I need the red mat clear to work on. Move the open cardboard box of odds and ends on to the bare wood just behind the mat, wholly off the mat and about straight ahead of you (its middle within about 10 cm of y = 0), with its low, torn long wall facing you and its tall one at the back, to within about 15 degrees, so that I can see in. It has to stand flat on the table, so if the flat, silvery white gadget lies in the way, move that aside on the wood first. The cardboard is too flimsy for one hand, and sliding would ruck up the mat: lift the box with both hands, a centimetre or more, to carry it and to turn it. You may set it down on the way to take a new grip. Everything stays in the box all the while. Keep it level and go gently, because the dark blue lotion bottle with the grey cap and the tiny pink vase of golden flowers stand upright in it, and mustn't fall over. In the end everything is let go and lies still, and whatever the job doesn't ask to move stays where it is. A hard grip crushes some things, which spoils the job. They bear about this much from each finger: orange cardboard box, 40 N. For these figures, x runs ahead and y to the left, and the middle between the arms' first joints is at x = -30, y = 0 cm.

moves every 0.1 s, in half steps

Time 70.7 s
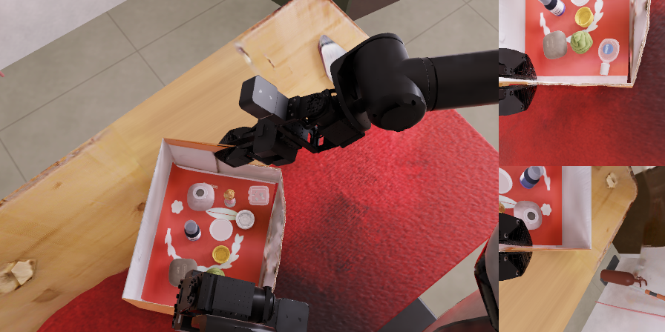C567 R489711354430570512518501598004e616641347 L475712285467594506482500402004e455630211

R506500536500512500500 L481500545500512500500
R511498551500518500500 L471498563500516500500
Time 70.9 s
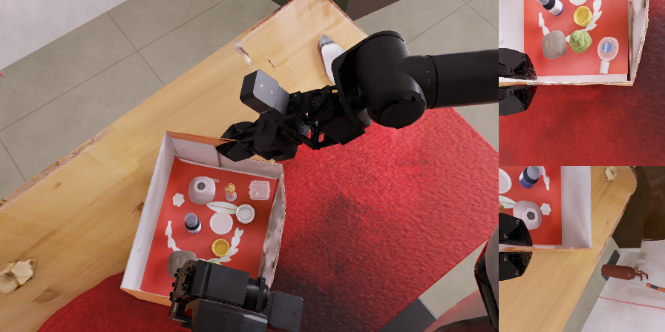C567 R490712358431570516523500597004e616641347 L473712289468594507476499403004e455629213

R506498536500512500500 L476496544502510501500
R506498533500510500500 L475496543503510502500
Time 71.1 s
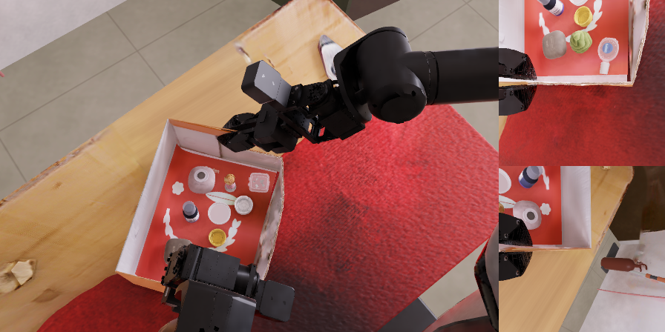C567 R491711362431570519527500596004e616641347 L471712294468594509473500404004e454628215

R510502541500514500500 L473500557502514501500
R510500546500516500500 L468496560502512501500
